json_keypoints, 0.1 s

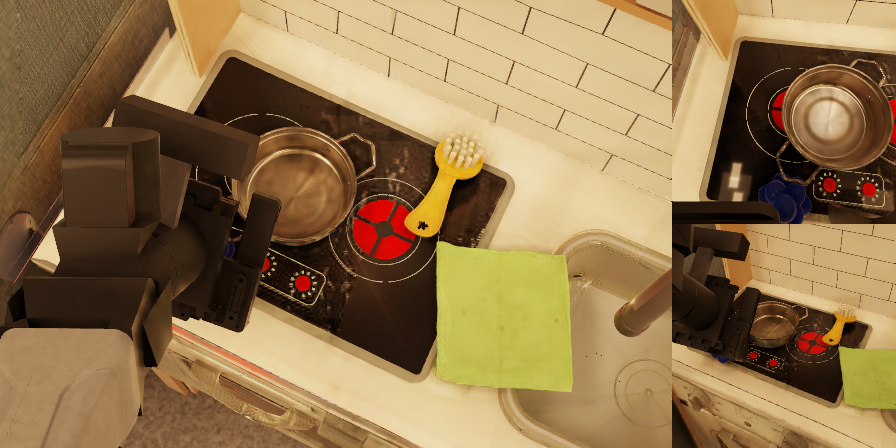R 226 82 24, 59 5 -80, 11 -99 2, 74. Camera 75 -113 766, 29 15 -94, 44 -90 0
{"arm": {"points": [155.0, 75.5, 120.7, 221.0, 128.3, 23.4, 231.1, 34.9, 24.9]}}

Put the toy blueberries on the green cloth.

{"arm": {"points": [157.9, 74.1, 115.8, 223.2, 124.2, 19.5, 234.7, 43.7, 19.8]}}
